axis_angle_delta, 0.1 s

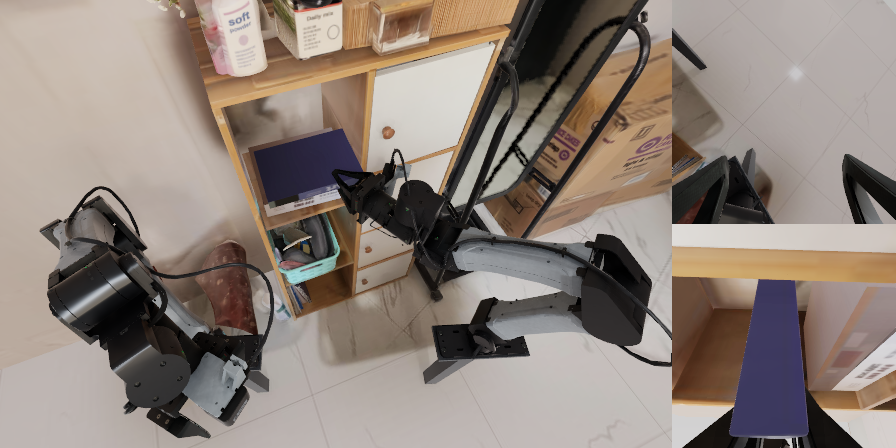R 266 6 863, 71 71 2, 3 -1 -100, 22. L -127 196 843, -37 -34 -86, -86 47 18, 83. Camera -185 25 1392, 54 -1 -84, -5 -100 -2

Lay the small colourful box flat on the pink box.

right position: 1.0 0.7 -5.5; rotation: -0.24 0.90 0.36 5.3; gripper: 0.0
left gripper: 8.4
